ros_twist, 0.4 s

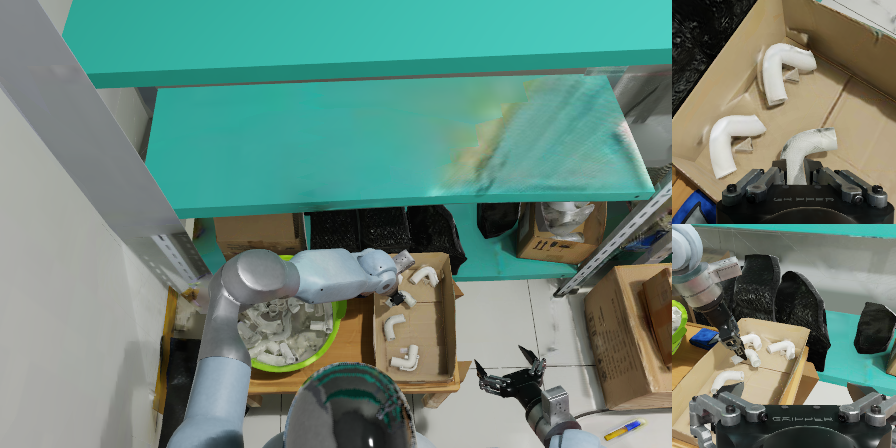R 303 -325 256, 79 24 -56, 29 -96 1, 104. L 522 -135 39, 17 -25 -95, -85 -53 -1, 19. Camera -42 3 1428, 50 2 -87, 1 -100 -2

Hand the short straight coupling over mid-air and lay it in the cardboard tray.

right_twist: {linear: {x: 0.000, y: 0.000, z: 0.000}, angular: {x: 0.00, y: 0.00, z: 0.00}}
right_gripper: {position: 0.104}
left_twist: {linear: {x: -0.002, y: 0.000, z: -0.002}, angular: {x: -0.01, y: 0.02, z: -0.01}}
left_gripper: {position: 0.037}
